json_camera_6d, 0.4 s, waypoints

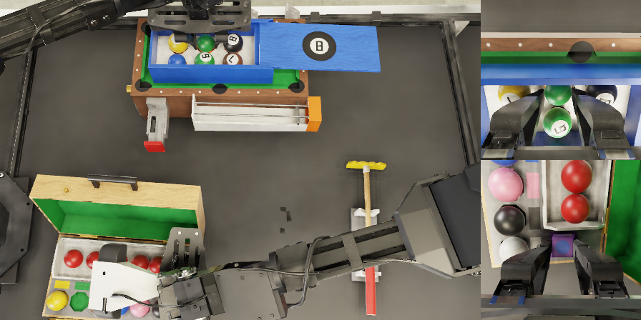R -94 182 704, -20 14 97, 6 -99 15, 22. L -58 -197 740, 2 15 99, 100 1 -2, 28. Camera 782, -1 -33 -95
{"right": {"position": [-0.094, 0.182, 0.704], "rotation": [-0.978, -0.085, -0.190, 0.056, -0.987, 0.153], "gripper": 0.022}, "left": {"position": [-0.058, -0.197, 0.740], "rotation": [0.011, -0.988, 0.153, 1.000, 0.008, -0.017], "gripper": 0.028}}

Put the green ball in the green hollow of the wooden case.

{"right": {"position": [-0.094, 0.181, 0.700], "rotation": [-0.978, -0.085, -0.191, 0.056, -0.987, 0.153], "gripper": 0.036}, "left": {"position": [-0.058, -0.198, 0.738], "rotation": [0.007, -0.988, 0.153, 1.000, 0.005, -0.016], "gripper": 0.000}}
